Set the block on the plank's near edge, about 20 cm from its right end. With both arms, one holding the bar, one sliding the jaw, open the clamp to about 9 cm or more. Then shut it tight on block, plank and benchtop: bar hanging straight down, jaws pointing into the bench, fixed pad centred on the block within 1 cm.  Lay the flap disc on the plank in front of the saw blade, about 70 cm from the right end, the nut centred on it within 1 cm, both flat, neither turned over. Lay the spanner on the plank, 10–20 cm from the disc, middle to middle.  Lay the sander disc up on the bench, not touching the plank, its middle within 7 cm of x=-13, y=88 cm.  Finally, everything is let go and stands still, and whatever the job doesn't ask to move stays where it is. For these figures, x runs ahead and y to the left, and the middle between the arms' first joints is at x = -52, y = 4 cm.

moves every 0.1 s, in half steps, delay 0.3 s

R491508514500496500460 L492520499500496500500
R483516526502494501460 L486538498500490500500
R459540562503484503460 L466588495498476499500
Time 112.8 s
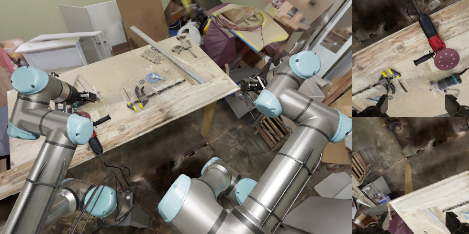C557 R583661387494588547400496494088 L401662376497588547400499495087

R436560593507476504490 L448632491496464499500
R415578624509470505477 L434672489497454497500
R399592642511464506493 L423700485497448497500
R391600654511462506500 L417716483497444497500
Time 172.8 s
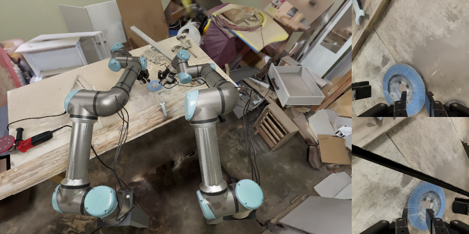C557 R471753485451586511416450518032 L447754491549586489416550518032

R491520503 L509514497
R491512501 L505508497
R493508502 L503506497
R496504501 L503504499
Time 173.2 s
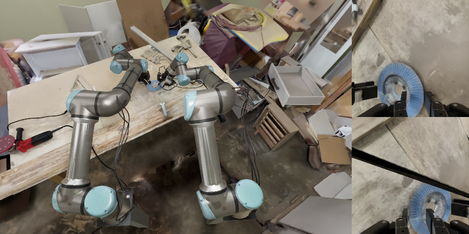C557 R469758486451586511416450518032 L448758491549586489416550519032

L503504499
hold
hold
R500502500 L503502499
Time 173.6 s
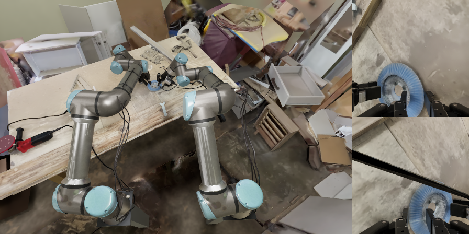C557 R469759486451586511416450518032 L448759491549586489416550519032

hold
L503502499
hold
R498502499 L503500499
L503500499
R498500499 L503500499
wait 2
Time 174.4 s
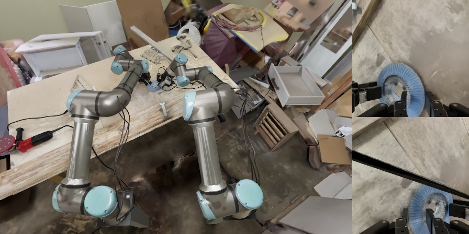C557 R468760486451586511416450518032 L449759491549587489415550519032

hold
hold
R500502500
L503498499
R500502500
R498502499
hold
L503498497
L503498497
L503498497
L503498497
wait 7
R498494499 L503490499
R498486499 L503482499
R498464499 L503460499
R498444499 L504440499
R494428487 L502426488
R492420474 L498420474
R485432443 L491434442
R478448413 L486448413
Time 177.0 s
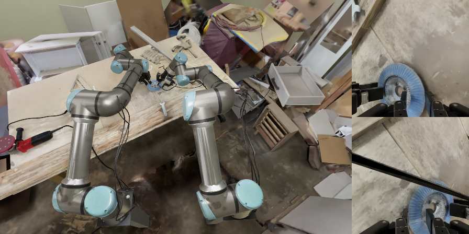C557 R468758486451587510415450519032 L449757491549587489415550518032

R471464383 L478464386
R467476363 L475476365
R463484349 L471484350
R462488340 L470490341
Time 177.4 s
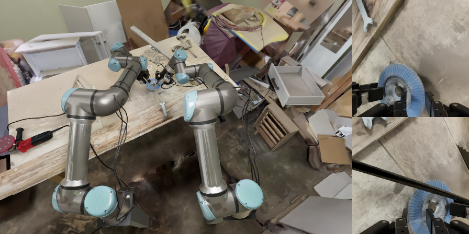C557 R467750481451587511415450519032 L448749485549587489415550518032

R463490336 L469492336
R462492334 L470494334
R462492334 L470496334
R462492334 L470496334
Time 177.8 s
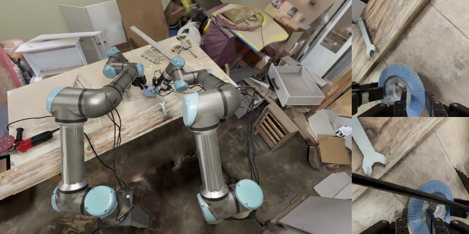C557 R464749464452587511415450519032 L444748468548587489415550518032

R462492334 L470496334
R462492334 L470496334
R462492334 L470496334
R462492334 L469496336
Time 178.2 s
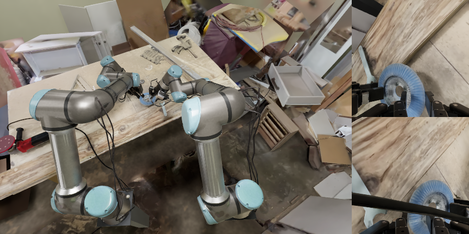C557 R460749444452587511415451519032 L440748448548587489415550518032

R462496345 L471500345
R466500354 L474504355
R473514390 L481518391
R481526424 L489530425
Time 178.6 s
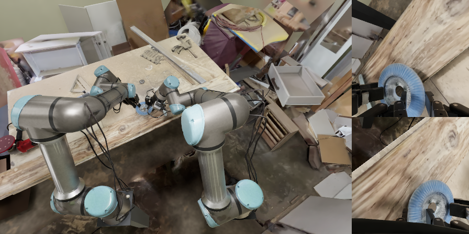C557 R456749427452587511415451519032 L436748431548587489415550518032

R487526456 L495530456
R491522476 L499526477
R494514487 L501518490
R494508494 L504510495
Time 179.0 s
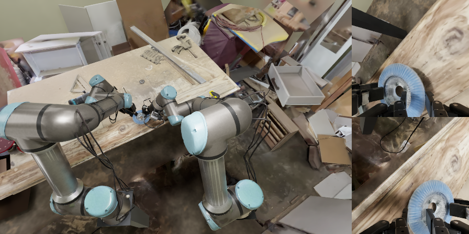C557 R453751411452587511415451519032 L433750415548587489415550518032

R495502496 L503504497
R494500498 L504500499
R496498499 L504498499
R496496499 L504498499
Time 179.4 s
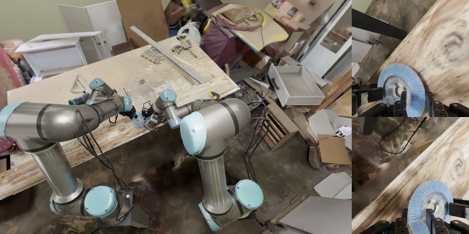C557 R452754408452587511415450519032 L433753413548587489415550518032

R496496499 L504498499
R496496499 L504498499
R501494498 L499496502
R505494497 L493496502
R516480495 L482478505
R527464494 L470460507
R542432495501500498500 L462430519
R551406493 L459404529501498503500
R578392500504498489500 L469410568505496510524
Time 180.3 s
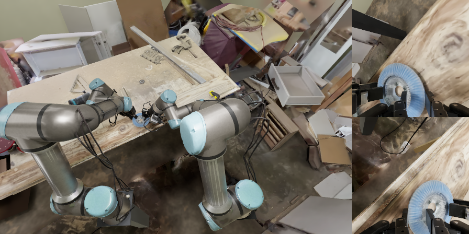C557 R452753408451587511415450518032 L432753412549587489415550518032

R603386508506494481500 L480424605507494517524
R637394518512490470500 L493452649511490525524
R666400527514486463500 L505476683511488531524
R684404535517484455500 L514494707512486533514
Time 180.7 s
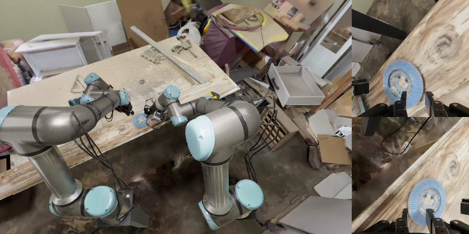C557 R458744407453587511414451518032 L428744416548587489415549518032

R696408537518484451500 L518504721513486536500
R702410539519482449500 L522508728513486538500
R706412540519482449500 L522510730515486538500
R701414541519482449500 L523512731515486538500
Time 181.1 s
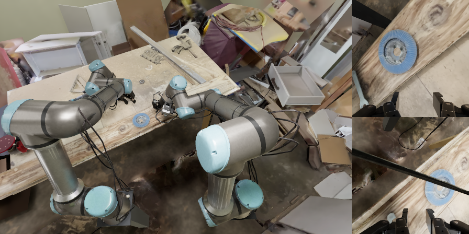C557 R476732410465593514408463511032 L428741436537593495409538516056

R698416539518482451500 L523512731515486538500
R664428533516486459500 L523512726513486538500
R633440525513488466500 L523512720513486538500
R587458516509492478500 L518508683511488531500
